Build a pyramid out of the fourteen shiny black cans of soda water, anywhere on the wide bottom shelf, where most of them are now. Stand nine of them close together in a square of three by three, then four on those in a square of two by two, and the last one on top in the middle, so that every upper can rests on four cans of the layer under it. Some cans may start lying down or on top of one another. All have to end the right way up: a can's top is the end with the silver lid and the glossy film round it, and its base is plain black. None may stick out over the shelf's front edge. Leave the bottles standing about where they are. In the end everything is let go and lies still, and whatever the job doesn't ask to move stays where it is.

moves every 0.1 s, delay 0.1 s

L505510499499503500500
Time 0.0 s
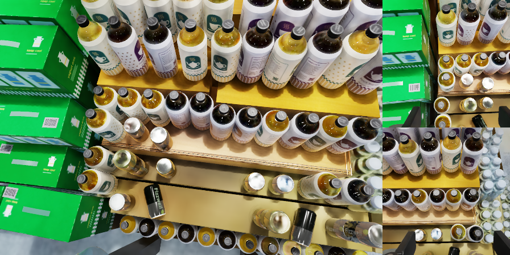C571 R588565262507587549599500486087 L410566287508588548599500483088

L510520499499505500500
L519540498497513501500
L524552497496519502500
L528560496493526503500
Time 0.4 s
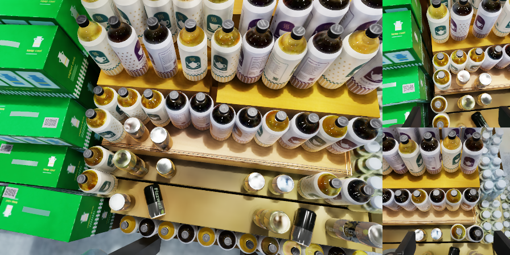C571 R588565262507587549599500486087 L415578286514589543595500470088

L527559496493528503500
L526557497493530504500
L524556496493531504500
L524553497493533506500
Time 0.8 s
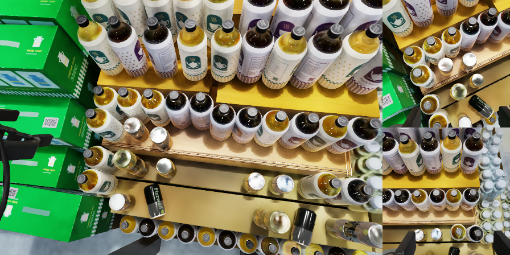C571 R588565262507587549599500486087 L425599285523593529578500438088

L522552497494534506500
L522551497495535507500
L521551496495535508500
L521550497496535509500
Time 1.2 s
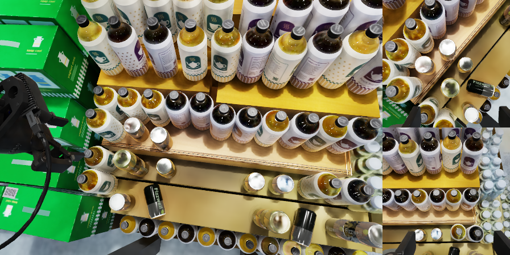C571 R588565262507587549599500486087 L433617283523597511545500410088

L520550497497535509500
L520549498498535509500
L520549497499536509500
L519549498500535509500
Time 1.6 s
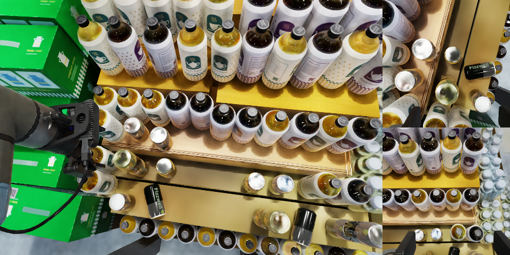C571 R588565262507587549599500486087 L440635283514599500502500400088

L519550498501535509500
L519551498502535509500
L520551498503535509500
L519552498504534508500
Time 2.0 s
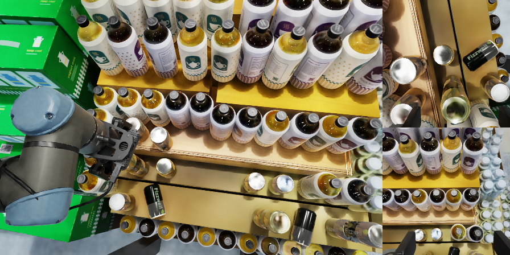C571 R588565262507587549599500486087 L447653282502600499458500409088

L519553499505533508500
L519556499505532507500
L520558500505531506500
L520561500505529505500
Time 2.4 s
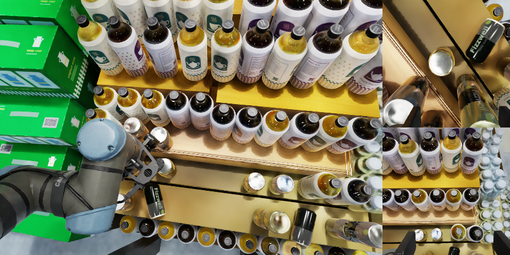C571 R588565262507587549599500486087 L454673282494600506426500433088

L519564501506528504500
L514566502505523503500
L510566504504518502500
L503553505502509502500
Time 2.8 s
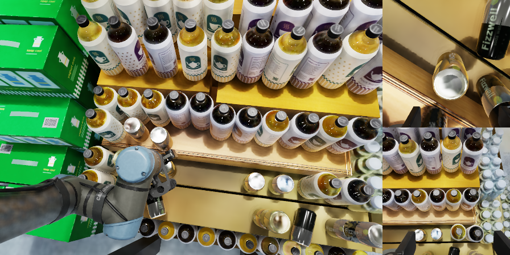C571 R588565262507587549599500486087 L460696283494599515409500459088

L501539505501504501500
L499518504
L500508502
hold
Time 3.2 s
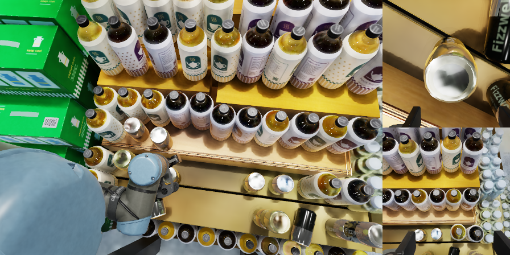C571 R588565262507587549599500486087 L460706284493599516408500462088

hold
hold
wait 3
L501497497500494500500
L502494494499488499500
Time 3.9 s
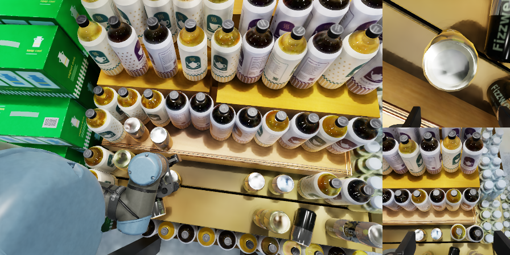C571 R588565262507587549599500486087 L460706284493599516408500461088

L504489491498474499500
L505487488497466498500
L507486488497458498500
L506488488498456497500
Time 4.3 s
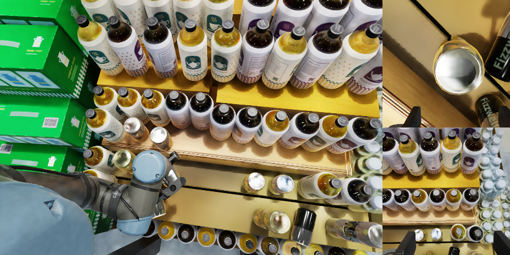C571 R588565262507587549599500486087 L461702280490599509430499429088

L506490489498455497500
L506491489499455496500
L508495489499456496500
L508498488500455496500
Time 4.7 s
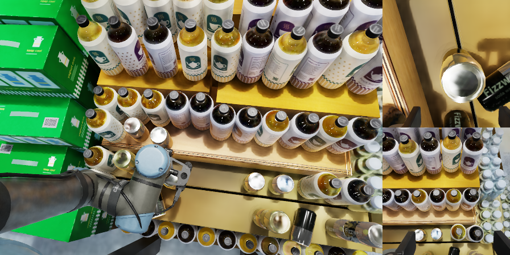C571 R588565262507587549599500486087 L464699276492600501479500402088

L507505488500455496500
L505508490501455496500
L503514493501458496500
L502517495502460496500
